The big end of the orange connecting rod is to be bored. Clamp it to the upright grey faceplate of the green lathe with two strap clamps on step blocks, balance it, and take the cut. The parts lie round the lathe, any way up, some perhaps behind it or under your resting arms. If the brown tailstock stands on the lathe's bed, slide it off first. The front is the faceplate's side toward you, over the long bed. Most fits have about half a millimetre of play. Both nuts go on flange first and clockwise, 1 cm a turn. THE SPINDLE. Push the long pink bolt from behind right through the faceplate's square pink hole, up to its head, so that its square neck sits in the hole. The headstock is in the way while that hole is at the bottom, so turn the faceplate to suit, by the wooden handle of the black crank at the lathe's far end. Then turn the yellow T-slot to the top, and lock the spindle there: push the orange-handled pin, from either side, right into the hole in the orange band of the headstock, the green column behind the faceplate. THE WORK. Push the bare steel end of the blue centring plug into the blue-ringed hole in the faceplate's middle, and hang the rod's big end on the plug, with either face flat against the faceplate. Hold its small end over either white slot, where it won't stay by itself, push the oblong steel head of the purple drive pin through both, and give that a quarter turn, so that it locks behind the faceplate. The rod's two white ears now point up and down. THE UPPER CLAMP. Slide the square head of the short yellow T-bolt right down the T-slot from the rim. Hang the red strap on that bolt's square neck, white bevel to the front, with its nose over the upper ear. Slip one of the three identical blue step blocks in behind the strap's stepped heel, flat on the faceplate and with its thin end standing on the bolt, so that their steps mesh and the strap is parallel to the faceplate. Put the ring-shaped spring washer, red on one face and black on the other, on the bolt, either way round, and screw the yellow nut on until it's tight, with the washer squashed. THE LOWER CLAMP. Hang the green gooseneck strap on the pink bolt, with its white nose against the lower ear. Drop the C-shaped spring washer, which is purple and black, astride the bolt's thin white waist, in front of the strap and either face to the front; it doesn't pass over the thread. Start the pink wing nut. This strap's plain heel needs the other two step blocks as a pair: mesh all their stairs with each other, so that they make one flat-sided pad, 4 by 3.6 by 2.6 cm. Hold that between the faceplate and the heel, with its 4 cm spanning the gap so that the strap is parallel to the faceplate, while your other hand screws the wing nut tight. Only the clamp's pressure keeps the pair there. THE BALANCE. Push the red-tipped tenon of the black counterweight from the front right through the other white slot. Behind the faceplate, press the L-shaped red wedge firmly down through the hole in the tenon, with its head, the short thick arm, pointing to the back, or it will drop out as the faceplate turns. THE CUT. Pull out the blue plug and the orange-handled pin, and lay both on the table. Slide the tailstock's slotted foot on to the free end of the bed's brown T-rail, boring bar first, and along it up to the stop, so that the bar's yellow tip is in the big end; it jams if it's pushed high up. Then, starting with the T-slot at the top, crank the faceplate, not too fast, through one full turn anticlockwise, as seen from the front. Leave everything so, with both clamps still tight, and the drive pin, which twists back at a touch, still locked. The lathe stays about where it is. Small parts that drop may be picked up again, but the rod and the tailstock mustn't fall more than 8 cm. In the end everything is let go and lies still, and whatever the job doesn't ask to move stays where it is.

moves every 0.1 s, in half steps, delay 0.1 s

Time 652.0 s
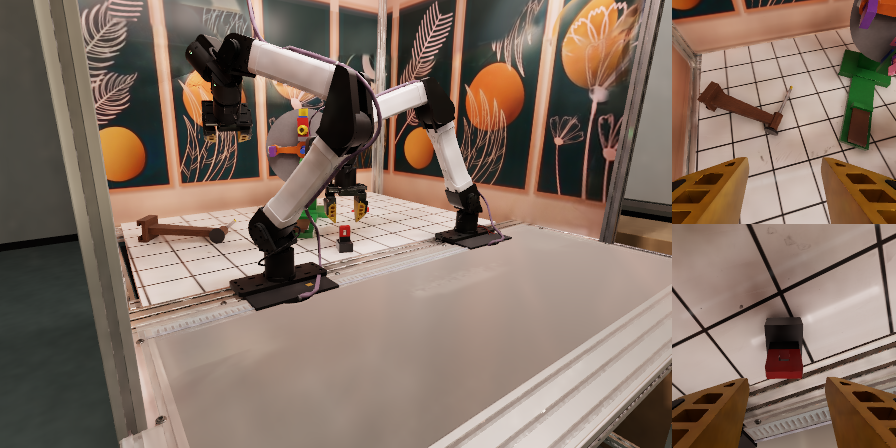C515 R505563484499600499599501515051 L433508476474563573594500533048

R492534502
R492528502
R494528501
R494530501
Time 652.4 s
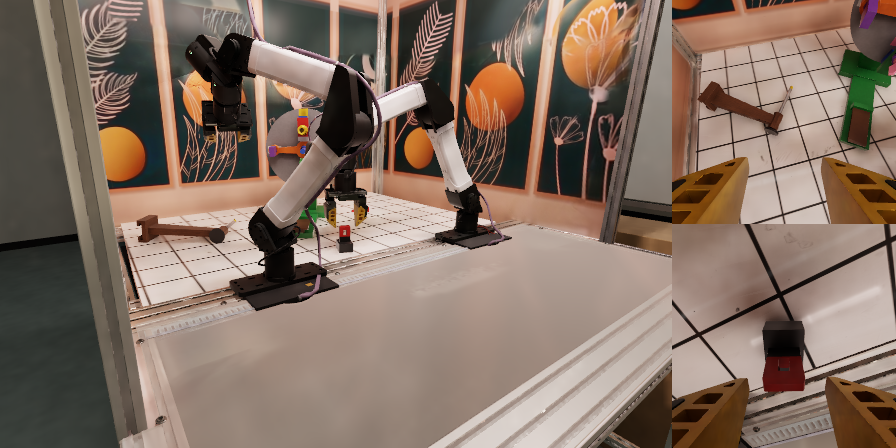C515 R504566484499600499599501515051 L433508476474563573594500533048

R497534503
R494536501
R494534501
R494534501
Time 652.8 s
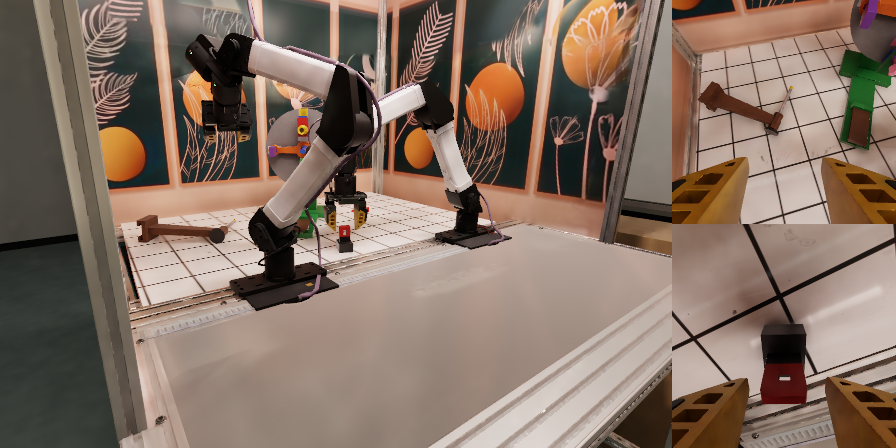C515 R504568484499600499599501515051 L433508476474563573594501533048

R494532501
R495534503
R495534503
R497528503
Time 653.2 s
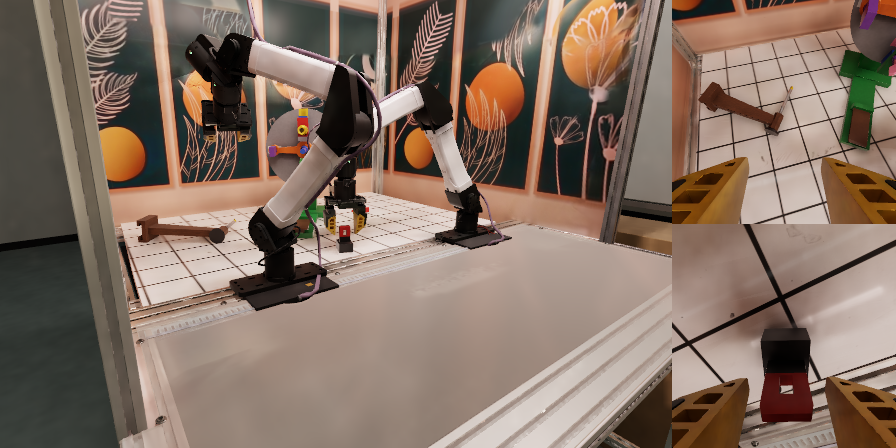C515 R504571483499600499599501515051 L433508476473563573594501533048

R497522503
R497518503
R497516503
R499516502
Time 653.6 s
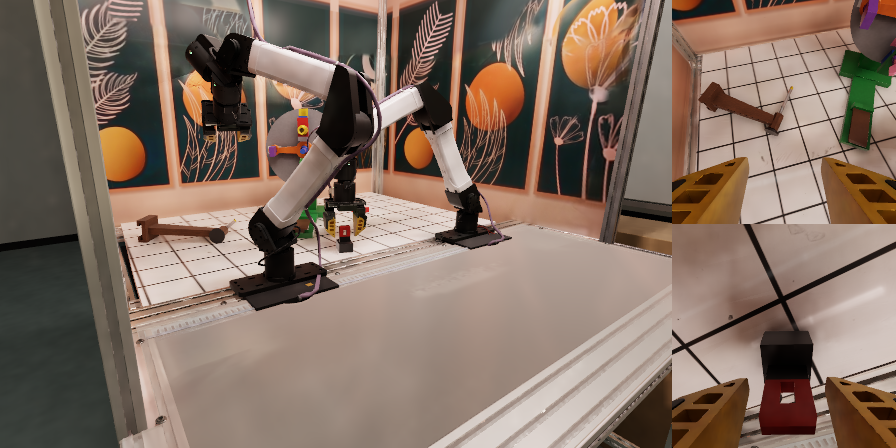C515 R504572483498600499599502515051 L433508476473563573594501533048

R499516502
R499514502
R497508503
R496502501
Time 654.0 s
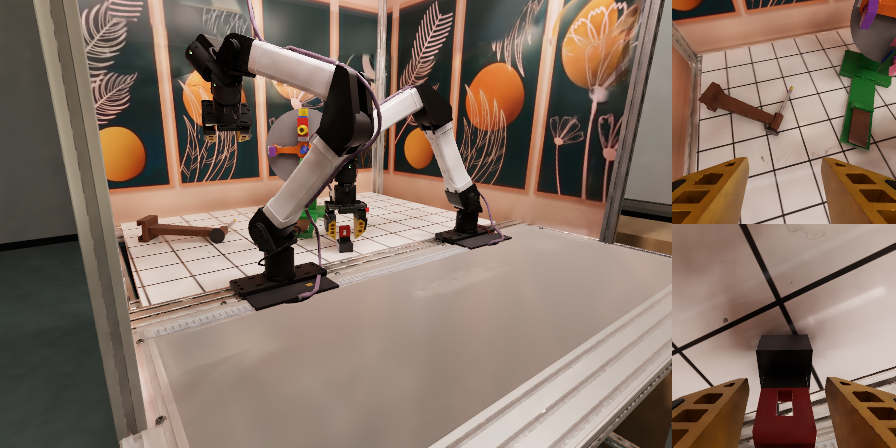C515 R504574483498600499599502515051 L433508476473563573594501533048

hold
hold
hold
hold
R500500502502500500467
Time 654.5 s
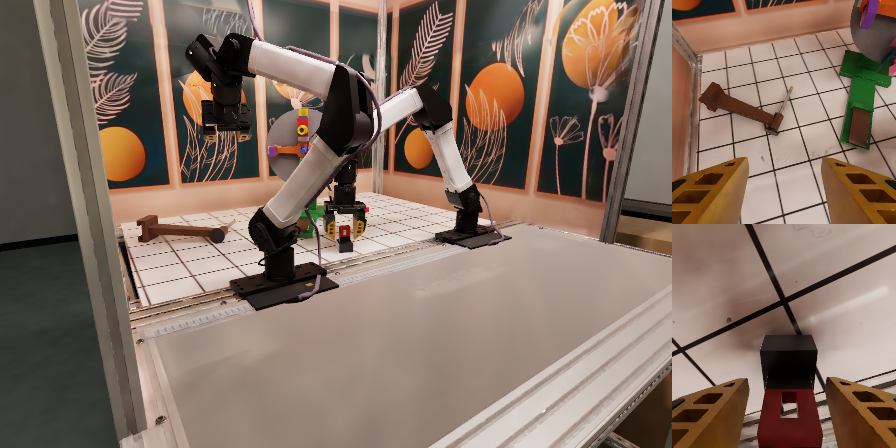C515 R504574483497600499599503515051 L433508476473563573594501533048

R500500502502500500467
R500500502500500500481
R500500502500500500490
R500500502500500500490
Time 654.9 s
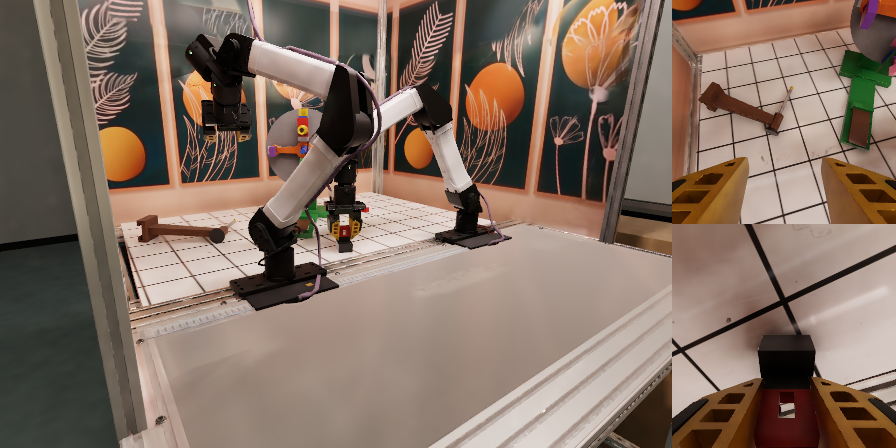C515 R504574483497600499599503515029 L433508476473563573594501533048

R502500501500500500490
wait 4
R501472504 L516498514511510503506
R500444506 L535496530520522505506
R499416513490504502490 L547498540526528506508
R496390517483506506490 L557498543530532503505
R494380518478506510490 L552494540530530503500
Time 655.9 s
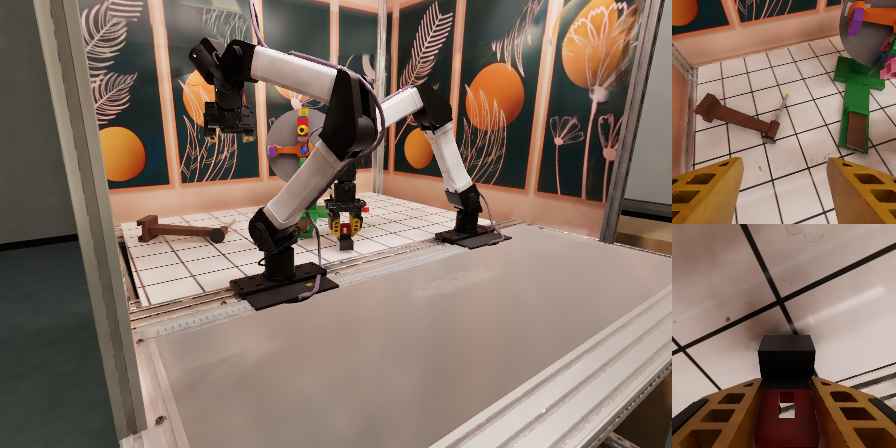C515 R504572484499600499599501514029 L436508478476557579596502528056

R495366520467508517490 L552494540530532503506
R496362517458506521490 L558492541532534502506
R501386510463504518490 L548496533525530500500
R501390512462504520490 L553494530527530501506
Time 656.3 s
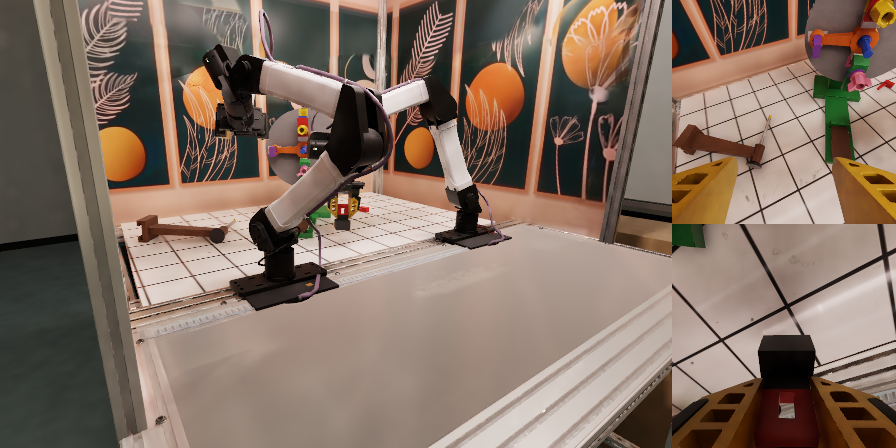C515 R502557491491599486599510506029 L444507483486543589599505513063

R502394508458502521490 L557492531530534503506
R503384512451504527490 L570496532534540504500
R504376517448504532490 L572492531536542505500
R506376515449504534490 L570490530537540507500
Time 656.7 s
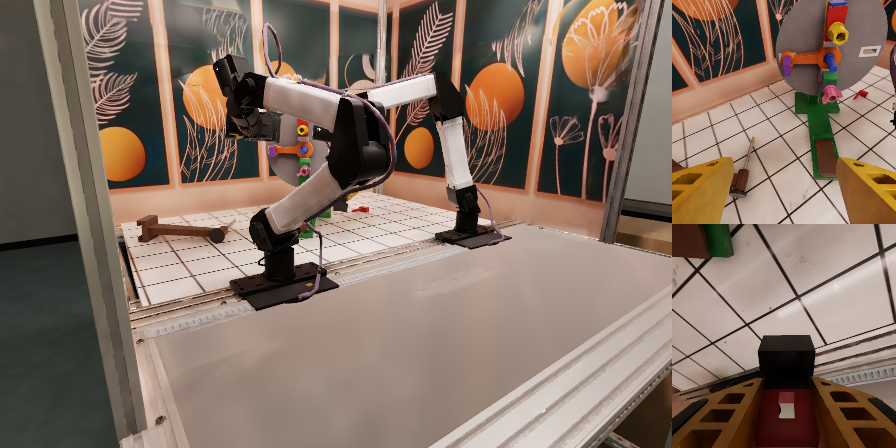C515 R502548495483595473599517499029 L451507487497531595600508501069

R502376510447502536490 L569488528537540509500
R500378506448500538490 L566486524539540509500
R497376505448500540490 L564484523540538510500
R497372505448502540490 L563484521540536510500
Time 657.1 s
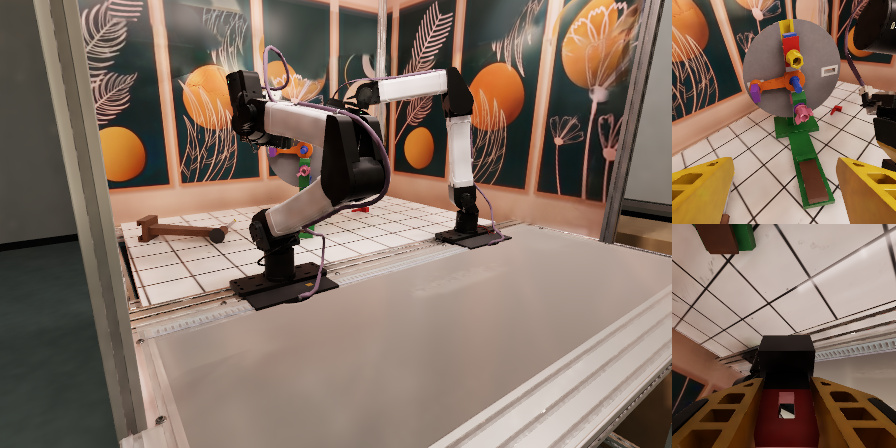C515 R502536501471585456596527488029 L460507491514515598598514484069

R495368505447502543490 L567480518542536512500
R496364507448502546490 L566480514544534511500
R496360509448502548490 L565482512545532513500
R501354510446500549490 L568482507545532513500
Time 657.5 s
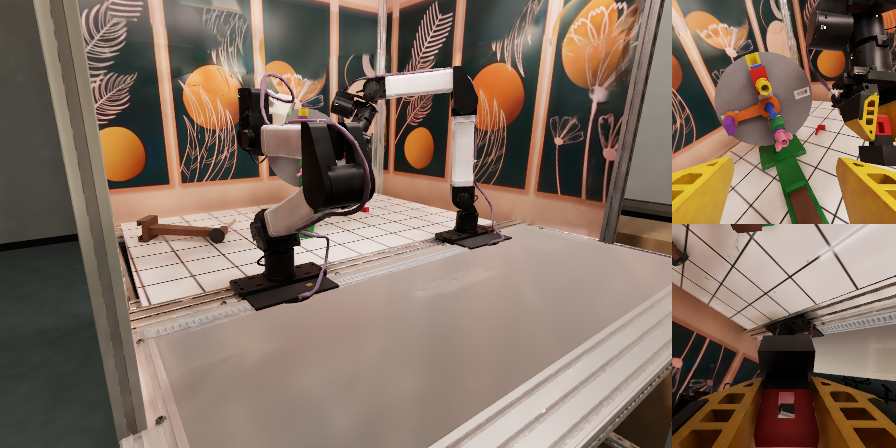C515 R502525506458571443591533474029 L469506494531498595592524470069

R504350509446500549490 L567486503544530511500
R504374499459496541490 L546492503531520507500
R510378498463496540490 L541494500530516503500
R514382497467494539490 L538490496528512503500
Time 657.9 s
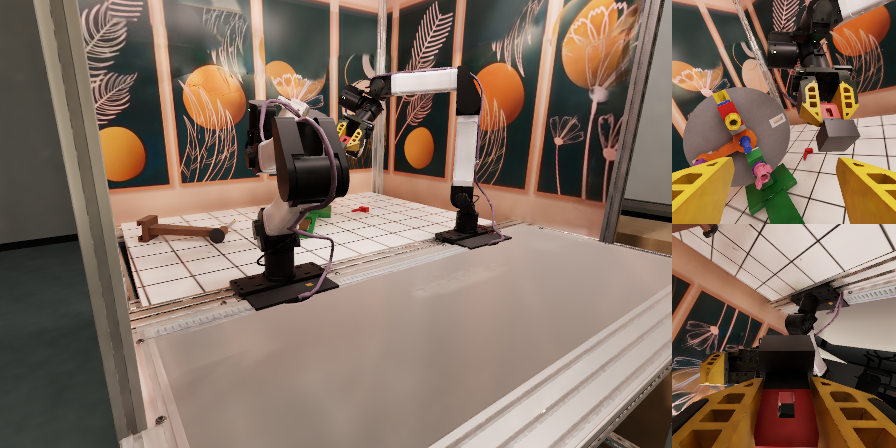C515 R502514511447553434585538463029 L480505495548484586584537461069

R515382502467496539490 L541500498525512500500
R515394500474494536490 L525504500516506498500
R514412490481492530490 L520502505514502497500
R513426484486492526490 L517502508512500497500
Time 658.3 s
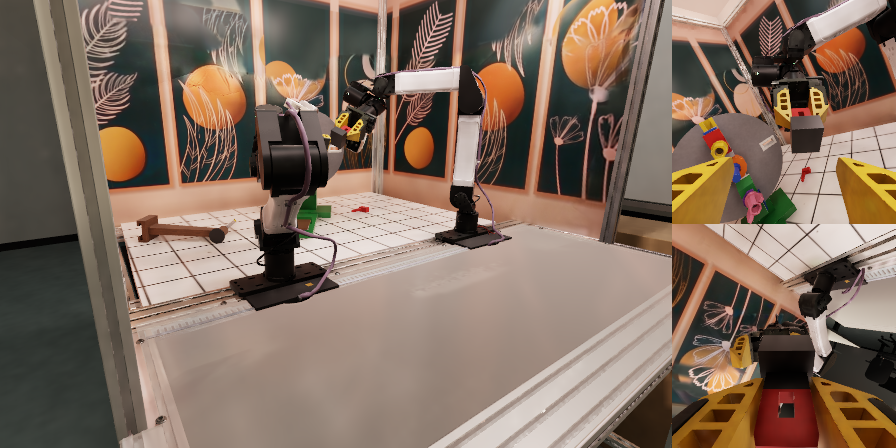C515 R502506513442541430581540456029 L486503493555474579580544459069

R511430485490492525490 L519508512507500496500
R511434487492492525490 L514512513505498497500
R511434487494492524490 L511514512
R511436487493494522490 L509514512503496497500
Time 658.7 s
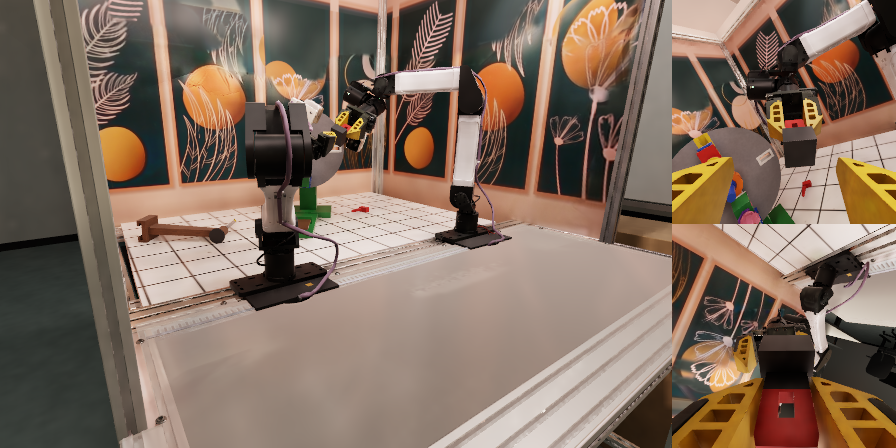C515 R502505513442539429580540456029 L490501494558470575578547458069

R510440489495494522490 L512516514501498498500
R508450492496494517490 L508520515
R503468495497496511490 L503520512
R498484499498498507490 L500518506
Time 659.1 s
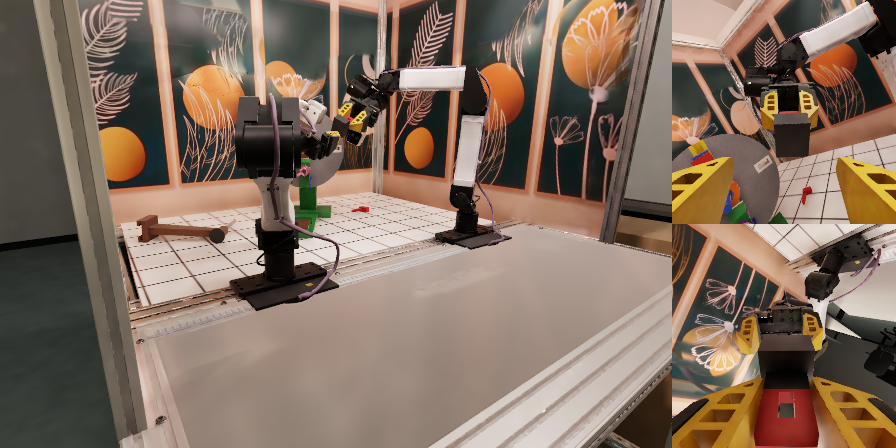C515 R504499512440533427578545456029 L492501495559468574578548459069

R498496500 L498518507
L498520507
L498520507
L498520507
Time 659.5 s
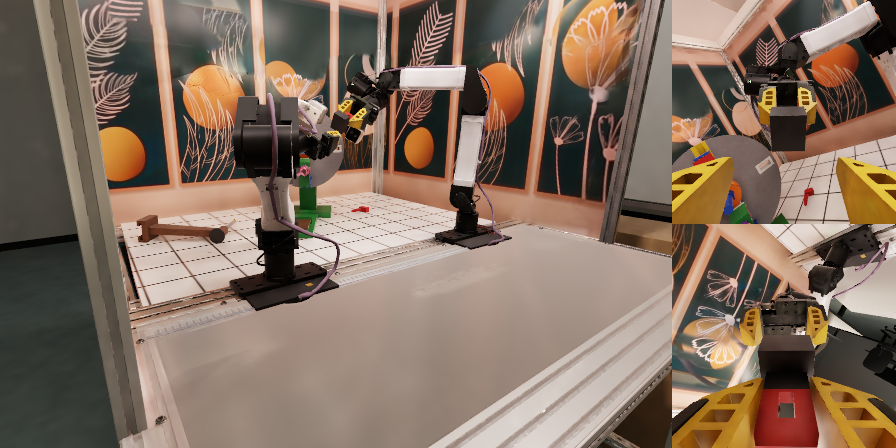C515 R503497512440530426577547457029 L492501495559467574578548460069

L500514506
L499508504
L500504502
hold
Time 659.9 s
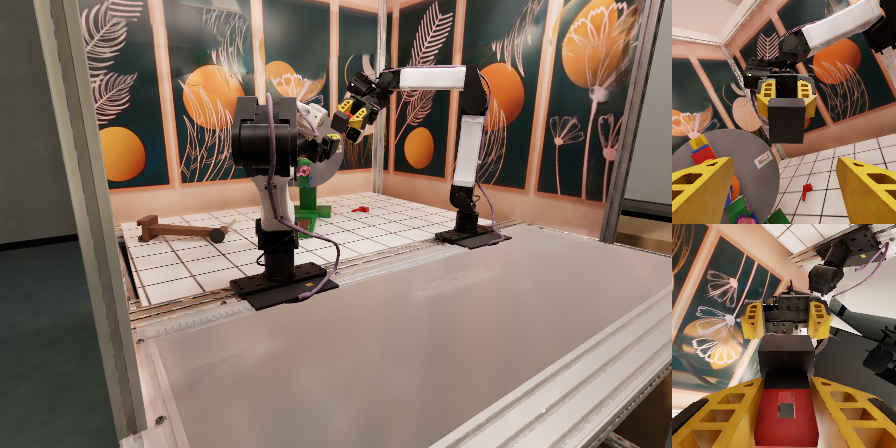C515 R503497512440530426577547457029 L492503496557468575579546460069

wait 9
L503498503
L506496509
L509494512
L508490516
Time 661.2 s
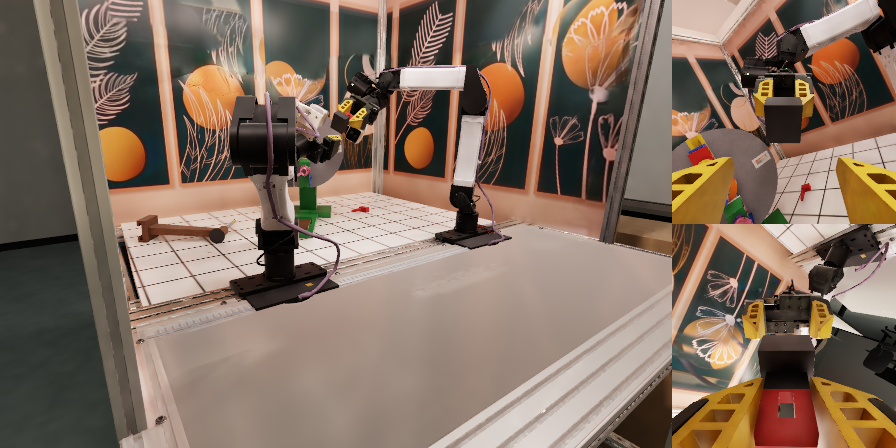C515 R503497512440530426577547456029 L493504496558469575578546458069

L506482517
L506474517506496500500
L504466517508496500500
L506462515509496502500
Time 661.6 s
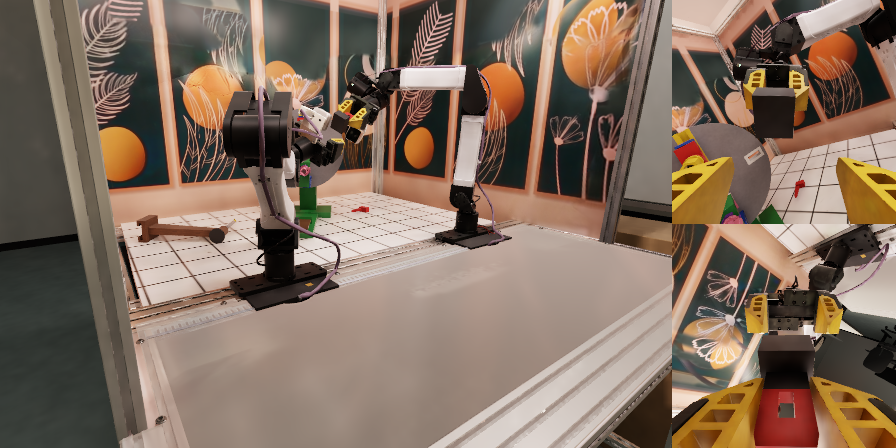C515 R503497512440530426577547456029 L495506498559471576578545456069

L504460515508496500500
L506462515508496500500
L507468519506496500500
L507470519504496501500
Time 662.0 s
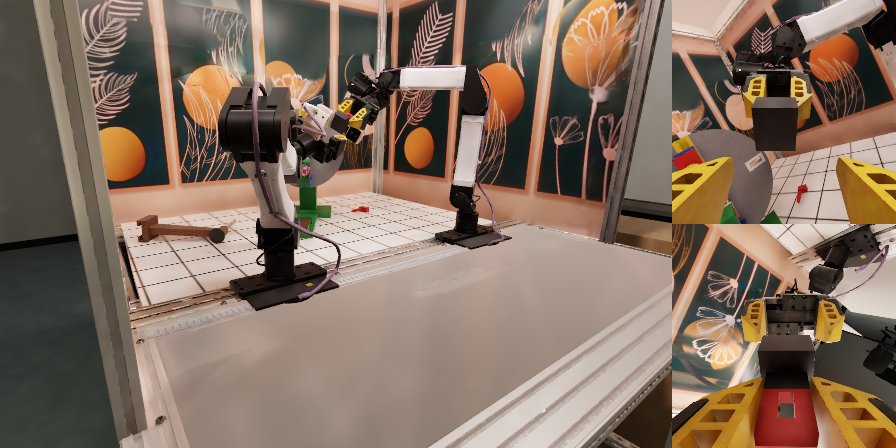C515 R503497512440530426577547456029 L497504500559471575578546457069

L505468519506496500500
L504466517506496499500
L505470519
L506468517506496499500
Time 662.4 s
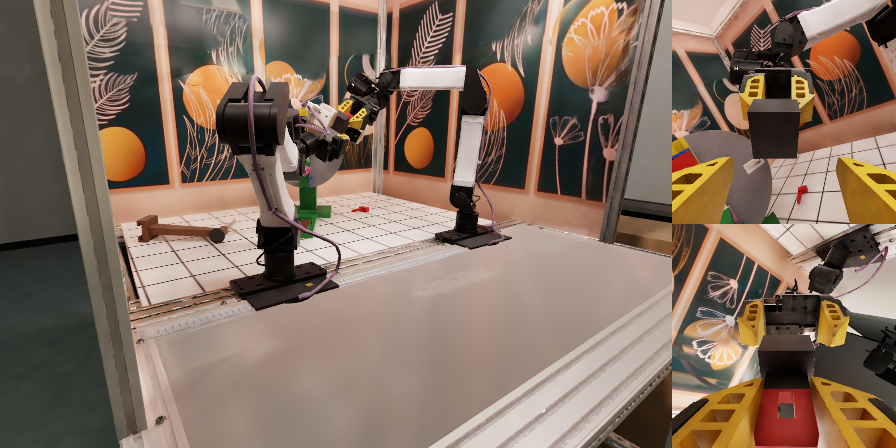C515 R503497512440531426577546456029 L499504503558472576578546457069

L506466517506496499500
L506464517508496500500
L504464517506496500500
L504468517506498500500
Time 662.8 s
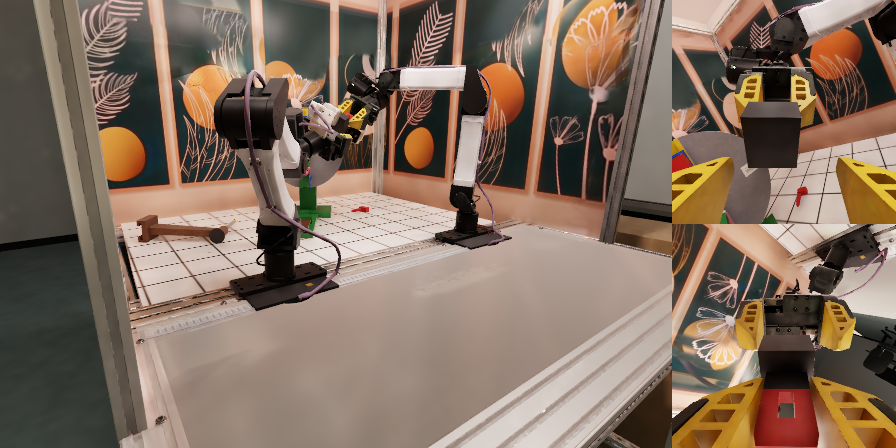C515 R503497512440531426577546456029 L500503505558472576578545457069

L506466517506498499500
L509470518
L508468516506498499500
L503468512508498498500
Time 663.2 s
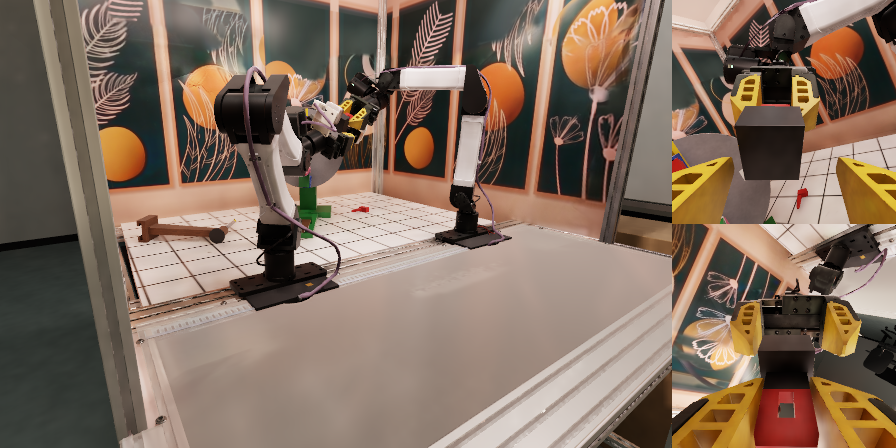C515 R503497512440531426577546456029 L502503508558473577578545457069

L498468509508498498500
L497468505508498498500
L499466502510498499500
L499466502510498499500
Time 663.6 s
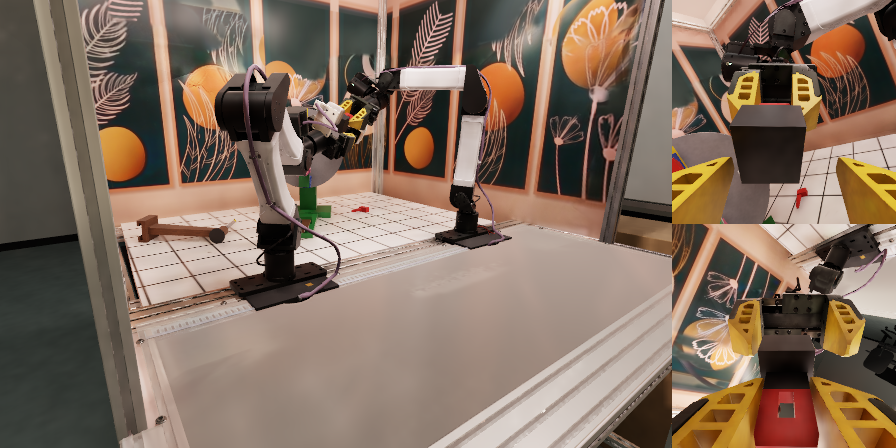C515 R503497512440531426577546456029 L502503509558474577578545457069

L499466502510498499500
L498472500508500498500
L498484500
L500494500
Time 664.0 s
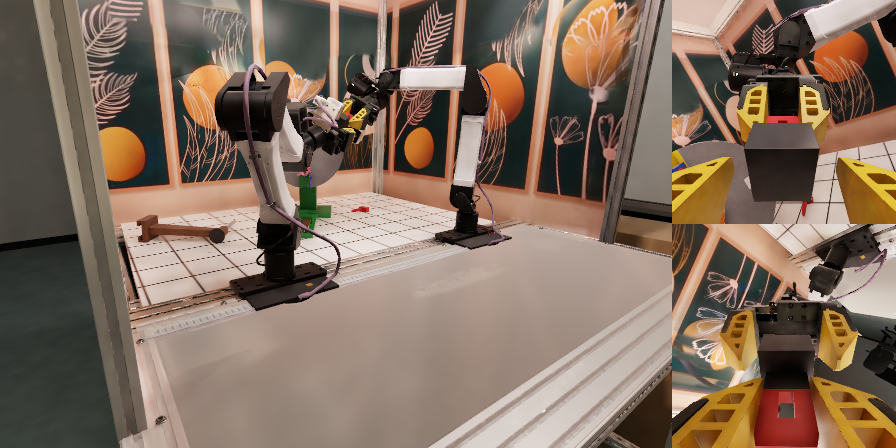C515 R503497512440531426577546456029 L502499509557471576578546459069

L500496500
L500496498
L500496498
hold
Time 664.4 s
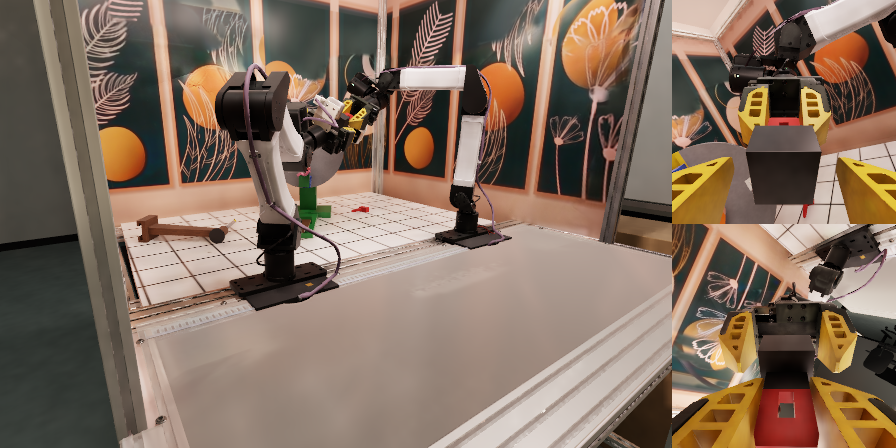C515 R503497512440531426577546456029 L502499509557470576579546459069

hold
L500500500500500500460
L500500500500500500460
L500500500500500500476
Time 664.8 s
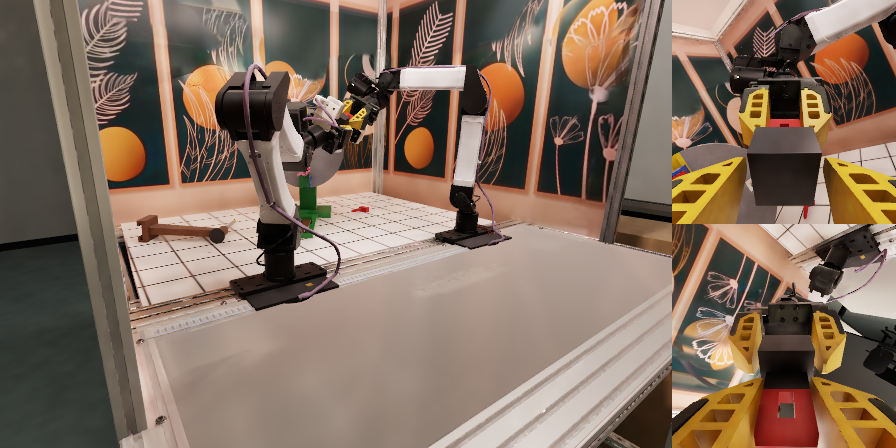C515 R503497512440531426577546456029 L502499509557470576579547459044

L500500500500500500489
L500500500500500500490
L500500500500500500490
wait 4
R500500498500500500514
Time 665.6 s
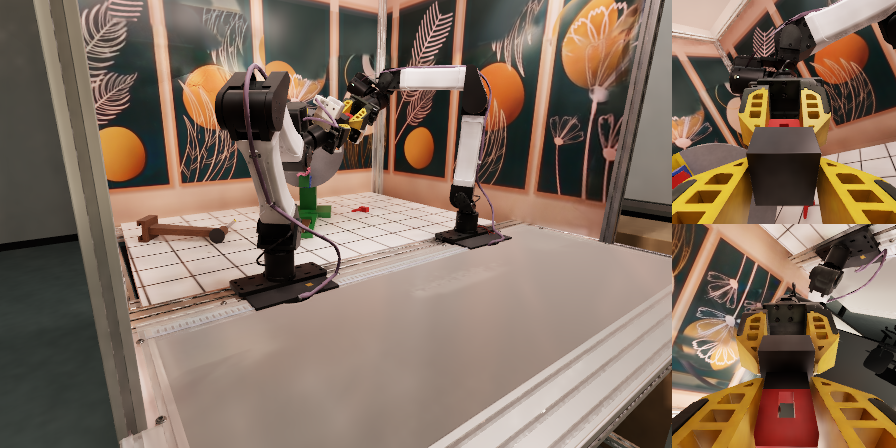C515 R503497512440531426577546456029 L502499509557470576578547459038

R500500500500500500513
R500500500500500500510
hold
hold
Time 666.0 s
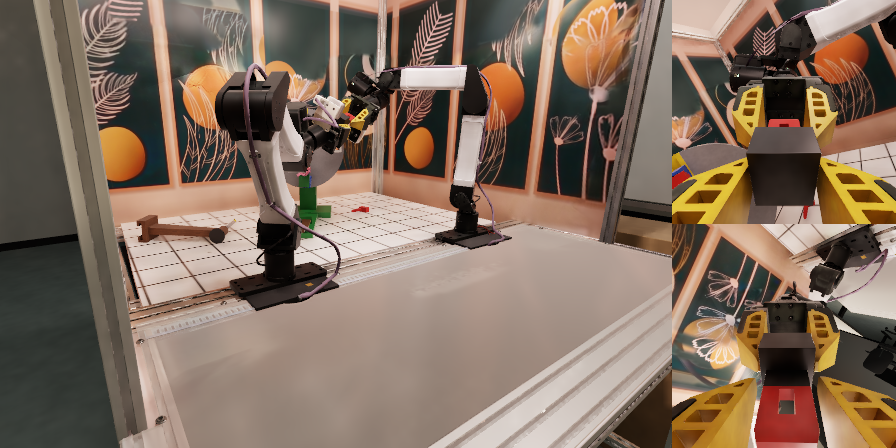C515 R504497512440530426577547456040 L502499509557470576578547459038

hold
R504500507
R510496514
R515494519
R521490517
R520486515
R520486513495494497500
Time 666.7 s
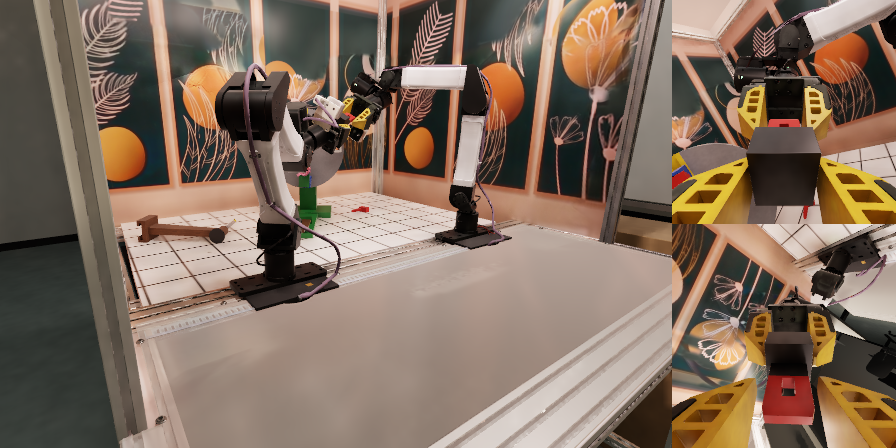C515 R506496515438531428575548455040 L502499509557470576578547459038

R518492514495492495500
R518494512493492496500
R514494523500494502500
R513492534509496510500
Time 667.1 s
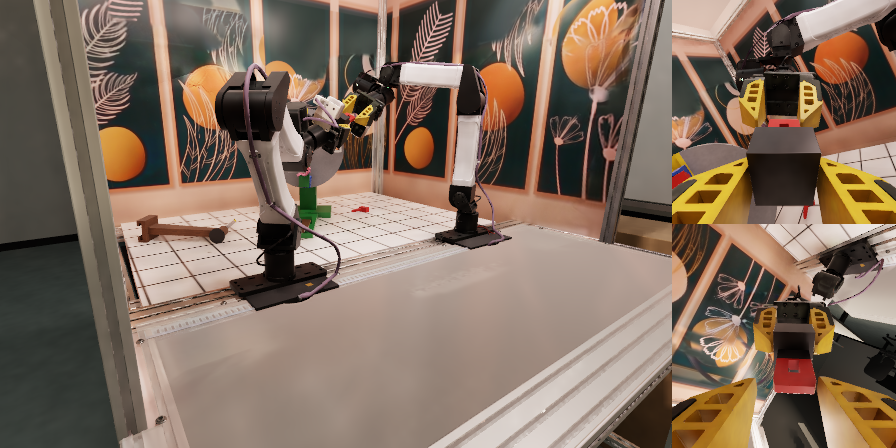C515 R508494519437532429575550456040 L502499509557470576578547459038

R510496541521498517500
R511506543530498519500
R517526533536502513500
R523540527543506508500
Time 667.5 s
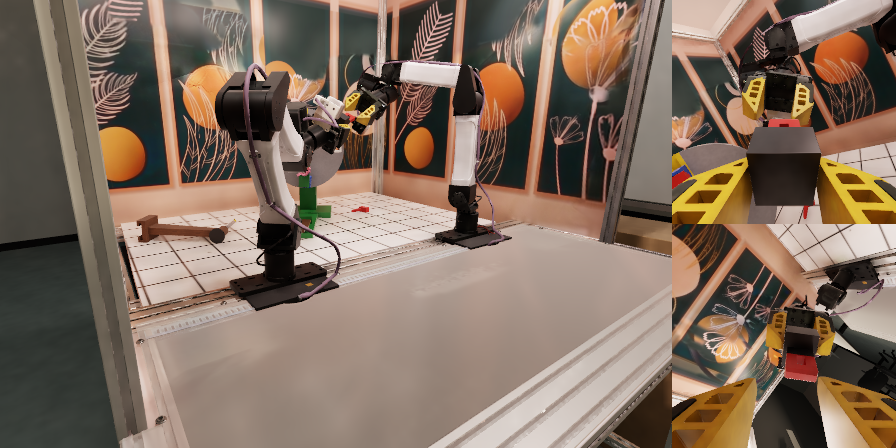C515 R509493526433533433569561461040 L502499509557470576578547459038

R531554517548510502505
R535556509554514503505
R531556515557518506500 L496510517490490492490
R524558521558520508500 L492520535481482484490
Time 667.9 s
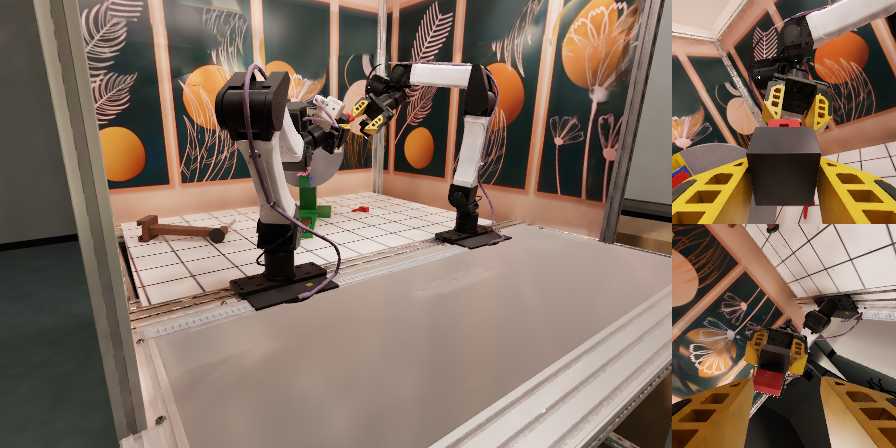C515 R516501527430545444567568470044 L502499509557470576579546459038

R516556529556522508500 L492530550473474476490
R510552532554524509500 L486538557468470471490
R506548531555524513500 L480538559465466470490
R504542530555522515500 L476540560465462470490
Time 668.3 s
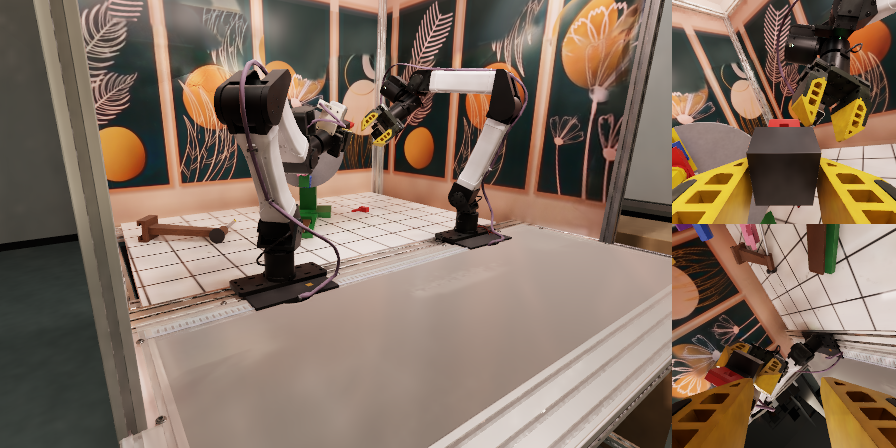C515 R522510528424554464562576481044 L503504515547475584586535463038

R504538532556524517500 L478540557465462470490
R501534537556524519500 L479544555465462470490
R502536541554526519500 L477548553465460470490
R503532543555526521500 L477550549467460469490
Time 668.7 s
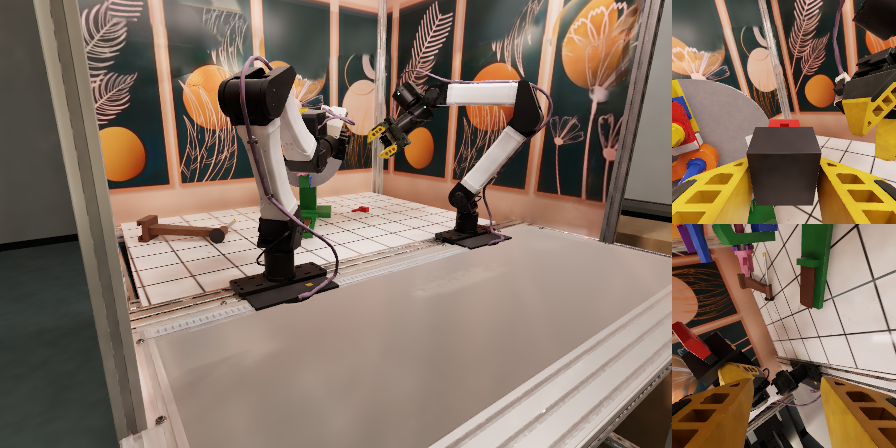C515 R526519529418555484557582495044 L501510523529484594595519474038

R503530545553528522500 L478552551468460471490
R504526547553528523500 L478554553468460473490
R496508542542524520500 L481538538476470479490
R494504543540522519500 L485526537484478486490
